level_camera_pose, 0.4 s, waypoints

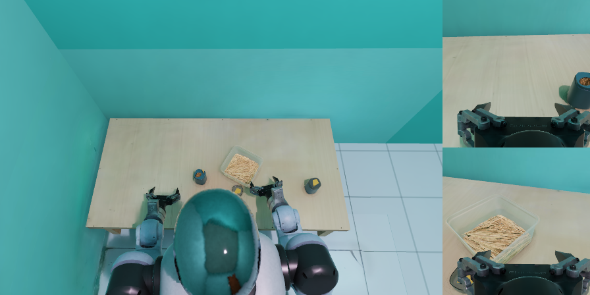R 165 1242 470, -19 62 77, 97 1 23, 104. L -272 1240 430, 2 60 80, 100 2 -4, 104. Camera 1335, -2 89 45, 100 2 0
R541811367481562577597501523104 L432810357502560580600502496104

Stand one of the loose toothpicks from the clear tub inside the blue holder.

R540809368476567570593497536052
